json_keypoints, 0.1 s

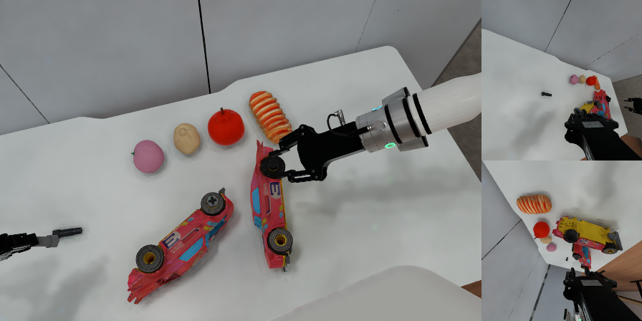R 363 -87 204, 18 80 -58, -97 4 -24, 32. L 337 307 216, 36 -48 -80, 0 -86 51, 13. Camera 122 48 748, 43 -12 -89, -28 -96 0
{"right": {"points": [341.6, -183.1, 272.8, 387.9, -88.5, 209.8, 337.2, -86.3, 197.4]}, "left": {"points": [294.0, 364.0, 312.8, 336.8, 292.4, 225.0, 336.7, 321.1, 207.9]}}

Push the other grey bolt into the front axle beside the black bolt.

{"right": {"points": [337.7, -186.3, 276.4, 383.4, -85.6, 222.6, 332.5, -84.8, 207.2]}, "left": {"points": [290.1, 354.9, 327.5, 333.6, 280.0, 243.9, 333.4, 296.0, 231.9]}}
